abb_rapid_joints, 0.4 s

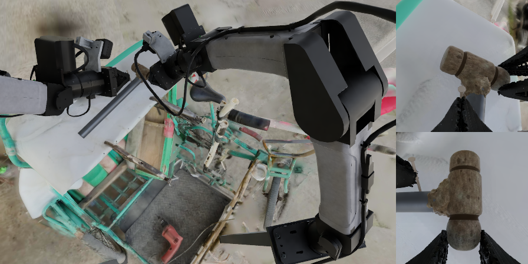R joints 28 131 90 -15 -18 -7, 464 -8 25, 34 51 -79, 68 -71 -17, 28. L joints -17 125 66 20 31 -11, 468 71 32, 48 -69 -54, -51 -72 47, 3. Camera 51 2 564, 39 -16 -90, -18 -98 9
T_ROB_R: MoveAbsJ [27.9,130.7,90.4,-15.3,-17.9,-7.5], vmax, fine, tool0;
T_ROB_R: g_MoveTo 28.4;
T_ROB_L: MoveAbsJ [-17.2,125.0,65.8,20.3,30.5,-10.9], vmax, fine, tool0;
T_ROB_L: g_MoveTo 2.6;

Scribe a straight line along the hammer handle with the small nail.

T_ROB_R: g_MoveTo 0.0;
T_ROB_L: MoveAbsJ [-15.9,119.3,69.7,8.3,30.5,-9.5], vmax, fine, tool0;
T_ROB_L: g_MoveTo 0.0;
